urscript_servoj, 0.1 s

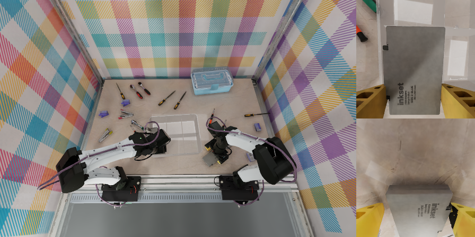R joints 30 80 34 -45 -8 82, 150 -195 14, -8 11 -99, -80 -60 0, 77. L joints -58 69 45 -49 -16 -61, 167 125 101, 38 -9 -92, 7 -99 12, 60. Camera -162 6 950, 51 0 -86, 0 -100 -1
servoj([0.5305, 1.3955, 0.6002, -0.7870, -0.1383, 1.4368]) # right
rq_move(43) # right
servoj([-1.0151, 1.2115, 0.7858, -0.8509, -0.2832, -1.0713]) # left
rq_move(90) # left

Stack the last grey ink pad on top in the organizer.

rq_move(41) # right
servoj([-1.0119, 1.2051, 0.7839, -0.8301, -0.3143, -1.0772]) # left
rq_move(126) # left
